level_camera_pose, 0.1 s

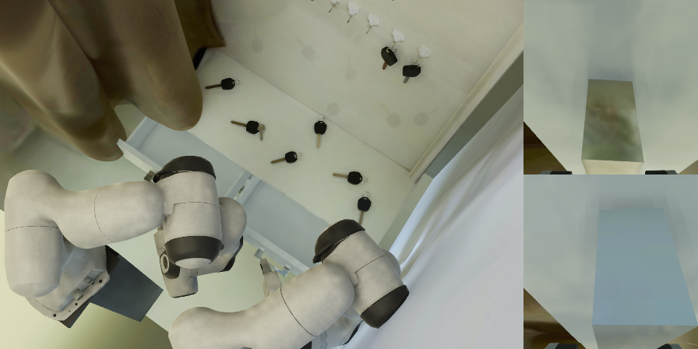R 7 1698 263, -34 0 94, 0 100 0, 37. L -272 1698 458, -26 0 97, 0 100 0, 38. Camera 1781, 0 96 29, 100 0 0
R502924316466500594500600500037 L432924364474500597500600500038

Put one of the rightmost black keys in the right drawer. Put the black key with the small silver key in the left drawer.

R498923315461501592501600499037 L430922362472503596500600497038
